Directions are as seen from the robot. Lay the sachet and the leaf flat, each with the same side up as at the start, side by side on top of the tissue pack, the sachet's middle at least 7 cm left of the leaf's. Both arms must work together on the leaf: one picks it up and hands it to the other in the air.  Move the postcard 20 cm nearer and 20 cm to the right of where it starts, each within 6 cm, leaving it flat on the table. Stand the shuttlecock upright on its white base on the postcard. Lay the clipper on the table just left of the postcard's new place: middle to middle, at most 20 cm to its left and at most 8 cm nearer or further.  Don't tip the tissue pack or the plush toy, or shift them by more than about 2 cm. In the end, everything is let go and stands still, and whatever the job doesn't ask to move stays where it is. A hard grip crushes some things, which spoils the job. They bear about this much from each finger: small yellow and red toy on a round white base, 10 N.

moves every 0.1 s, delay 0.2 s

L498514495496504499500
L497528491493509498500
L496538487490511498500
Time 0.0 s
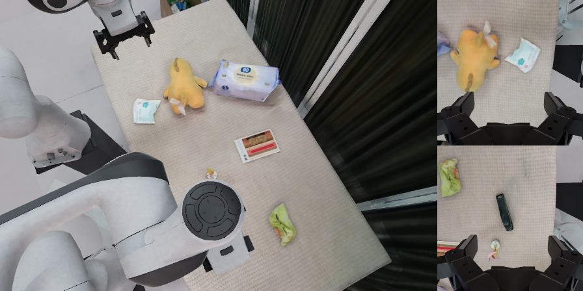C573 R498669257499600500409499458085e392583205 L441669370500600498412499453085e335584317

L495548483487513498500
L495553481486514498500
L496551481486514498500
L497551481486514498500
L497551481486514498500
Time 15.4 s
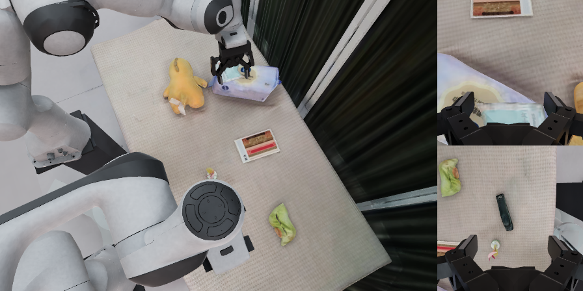C573 R498669257499600500409499458085e392583205 L515721378513588455404500472085e423600350

L498499501
L498499500
hold
hold
hold
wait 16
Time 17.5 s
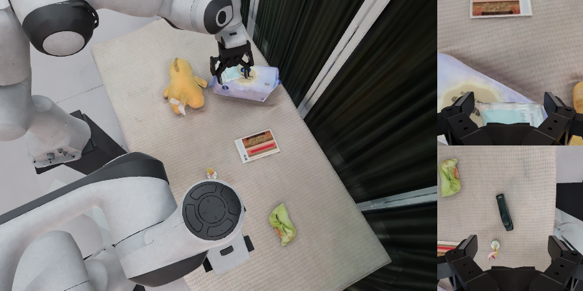C573 R498669257499600500409499458085e392583205 L514721378513588455404500472085e423599349

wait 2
R511510498502500501500 L501498497
R522520497504500502500 L502496495
R532530495506499503500 L503493492
R529531495505499504500 L502494493
R531535496505499505500 L501486494
R533536498506499505500 L500480495
R537536499507499505500 L500473496
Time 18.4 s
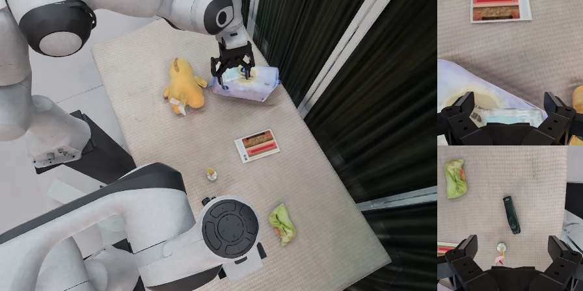C573 R505675255499600505409501458085e398581207 L515719376513588454404500473085e422598348

R532528499506500504500 L498476497
R534529499506500505500 L499476493500499502500
R536530499506500505500 L499477489500498502500
R540533499507499505500 L501477485501498503500
R534528500506499504500 L499482487501499503500
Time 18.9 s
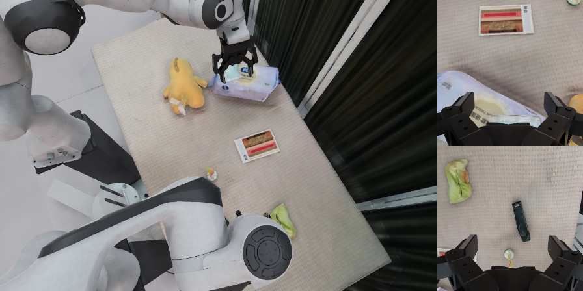C573 R514685253495599511409500458085e412577211 L517711374516587454404502470085e419595347

R536531500505499504500 L501483484501498503500
R537532501506499504500 L502485482502497503500
R541535501507499504500 L504485479502495503500
R535530501505499503500 L503488484503496503500
R537532500505499503500 L504487483503496502500
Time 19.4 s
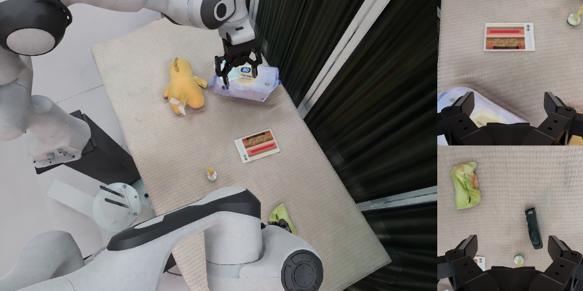C573 R525695251491598519410500457085e428576217 L520704366518587453406501466085e416592344

R538534501505499503500 L505487482503496502500
R541536501507499503500 L507485480503495502500
R535531499505499503500 L505488484503496502500
R537533497505499503500 L506487482503496502500
R538534497505499504500 L506487481503495502500
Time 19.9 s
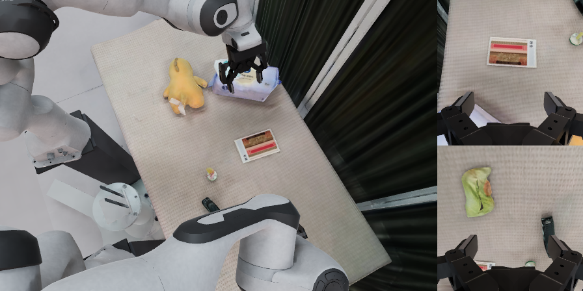C573 R536705251488596526410501456085e444579224 L523698358520587454408500460085e413590341

R541536496507499504500 L508485479503495502500
R534530496506500504500 L506488484503496502500
R533534498506499504500 L502493491503498502500
R529535501506499504500 L499498499503499502500
R527534504506499503500 L497502505504500502500
